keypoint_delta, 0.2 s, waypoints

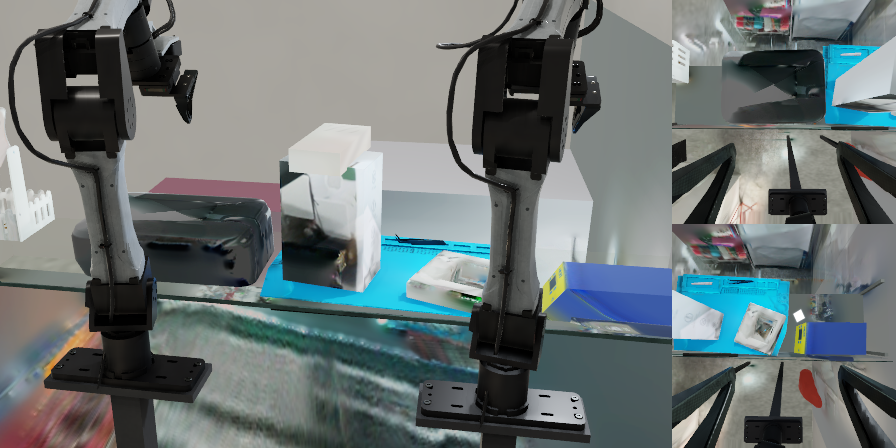R 296 260 1088, 7 87 48, 99 0 -14, 98. L -283 268 1178, 8 89 46, 99 -1 -15, 98. Camera 580, 0 36 93, 100 0 0

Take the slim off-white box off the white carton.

L505500499500500503500499503
